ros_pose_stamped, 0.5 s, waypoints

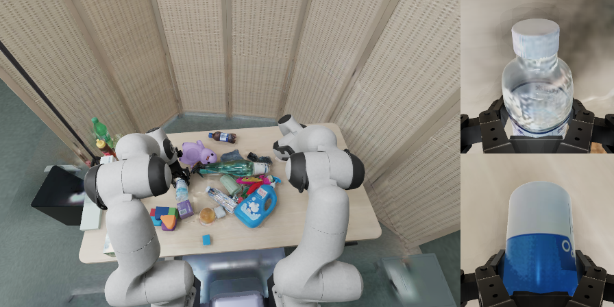R 597 -417 32, -20 -51 -84, -93 37 0, 62. L 476 256 30, -39 -26 -88, 7 -96 26, 55. Camera -85 -1 1151, 55 0 -83, -2 -100 -2
right_pose: {position: {x: 0.5970, y: -0.4168, z: 0.0317}, orientation: {x: 0.539, y: -0.792, z: 0.161, w: 0.236}}
right_gripper: {position: 0.0621}
left_pose: {position: {x: 0.4759, y: 0.2564, z: 0.0300}, orientation: {x: 0.970, y: 0.009, z: -0.201, w: 0.134}}
left_gripper: {position: 0.0550}

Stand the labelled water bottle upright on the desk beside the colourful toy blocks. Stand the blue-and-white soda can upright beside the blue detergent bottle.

right_pose: {position: {x: 0.5979, y: -0.4145, z: 0.0763}, orientation: {x: 0.539, y: -0.792, z: 0.161, w: 0.236}}
right_gripper: {position: 0.0222}
left_pose: {position: {x: 0.4756, y: 0.2569, z: 0.0760}, orientation: {x: 0.970, y: 0.009, z: -0.201, w: 0.134}}
left_gripper: {position: 0.0154}
